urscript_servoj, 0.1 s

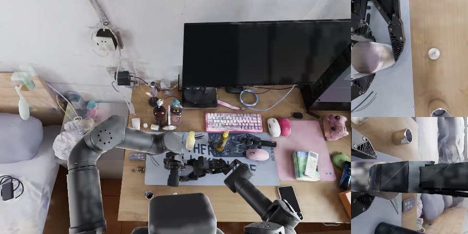R joints -17 -36 47 -82 -17 -9 53, 353 9 38, -3 92 -40, 100 4 0, 56. L joints -106 11 -133 -102 -3 -6 -48, 357 8 85, 1 1 -100, 6 100 1, 55. Camera 38 7 1233, 46 0 -89, 1 -100 0
servoj([-0.2937, -0.6230, 0.8180, -1.4323, -0.2991, -0.1613, 0.9253]) # right
rq_move(123) # right
servoj([-1.8566, 0.1928, -2.3241, -1.7764, -0.0574, -0.1065, -0.8422]) # left
rq_move(126) # left

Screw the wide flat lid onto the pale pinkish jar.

servoj([-0.2947, -0.6231, 0.8165, -1.4324, -0.3000, -0.1634, 0.9271]) # right
rq_move(151) # right
servoj([-1.8259, 0.2059, -2.2928, -1.7431, -0.1429, -0.2258, -0.8441]) # left
rq_move(62) # left
